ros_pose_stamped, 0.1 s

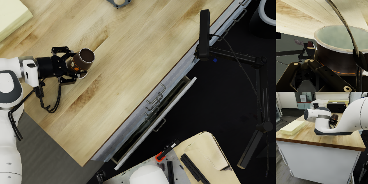R 553 15 260, -15 -90 -41, 99 -16 0, 74. Camera 139 -9 1207, 23 -11 -97, -44 -90 0
pose: {position: {x: 0.5527, y: 0.0150, z: 0.2602}, orientation: {x: 0.639, y: 0.542, z: -0.416, w: 0.353}}
gripper: {position: 0.0744}

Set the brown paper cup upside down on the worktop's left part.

pose: {position: {x: 0.5525, y: 0.0136, z: 0.2476}, orientation: {x: 0.642, y: 0.536, z: -0.420, w: 0.354}}
gripper: {position: 0.0741}
